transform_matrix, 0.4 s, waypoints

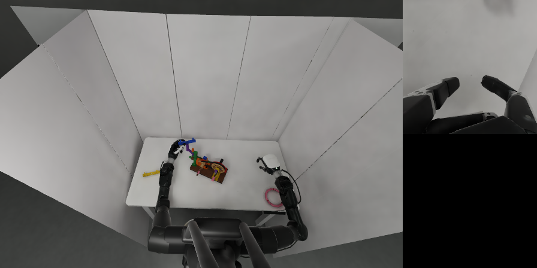R 465 -348 197, 35 20 -91, 86 32 40, 27, tips -8 126 177, -6 174 177, -9 119 109, -35 125 113, -59 129 105. L 619 168 230, 24 -84 49, 96 27 -1, 17, tips 7 131 179, 7 170 177, 12 121 112, 39 124 115, 64 129 106. Camera -107 55 1200, 64 -1 -77, 1 -100 1
right matrix: -0.371 0.859 0.352 0.465 0.927 0.319 0.199 -0.348 0.059 0.400 -0.914 0.197; gripper: 0.027; thumb: -0.008 0.126 0.177; index: -0.006 0.174 0.177; middle: -0.009 0.119 0.109; ring: -0.035 0.125 0.113; little: -0.059 0.129 0.105
left matrix: 0.128 0.963 0.239 0.619 -0.476 0.271 -0.837 0.168 -0.870 -0.007 0.493 0.230; gripper: 0.017; thumb: 0.007 0.131 0.179; index: 0.007 0.170 0.177; middle: 0.012 0.121 0.112; ring: 0.039 0.124 0.115; little: 0.064 0.129 0.106

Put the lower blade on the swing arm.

right matrix: -0.372 0.859 0.351 0.465 0.926 0.320 0.199 -0.348 0.059 0.399 -0.915 0.197; gripper: 0.032; middle: -0.009 0.119 0.108
left matrix: 0.124 0.962 0.243 0.618 -0.477 0.272 -0.836 0.168 -0.870 -0.012 0.493 0.216; gripper: 0.000; thumb: 0.007 0.130 0.179
